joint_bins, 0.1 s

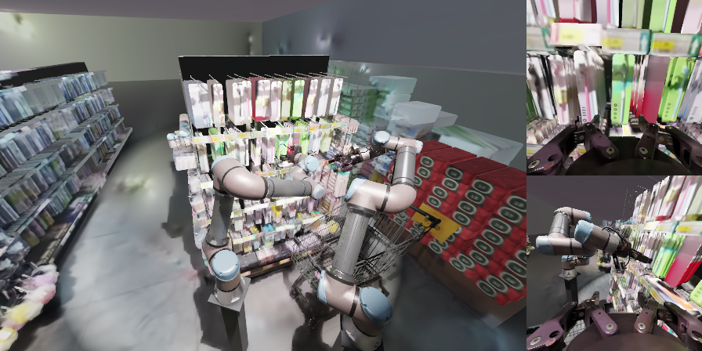R joints 76 -49 34 -25 -38 25, 658 -111 1218, -28 87 -40, 92 36 14, 79. L joints 47 -75 96 -149 -21 -231, 708 169 1233, 79 55 -29, 57 -82 1, 78. Camera -466 0 1823, 81 23 -54, 27 -96 0

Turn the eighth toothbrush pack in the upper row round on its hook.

128 128 128 128 128 128 231 127 135 119 136 126 123 226
